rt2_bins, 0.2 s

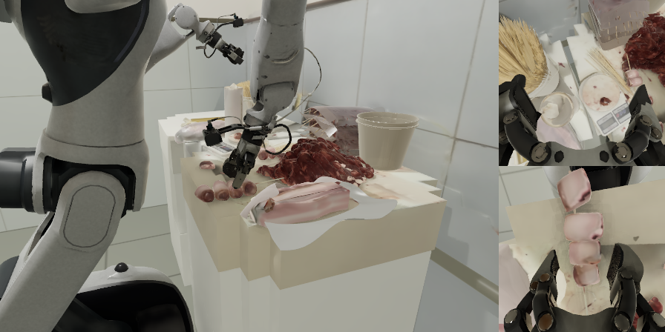R 252 -118 42, -41 7 -91, 13 99 2, 67. L 452 341 320, 76 -23 -61, -31 -95 -4, 117. Camera 14 -831 355, 35 87 -34, 93 -37 0

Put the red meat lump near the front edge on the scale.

0 137 122 148 128 128 126 112 115 115 114 135 136 112 25
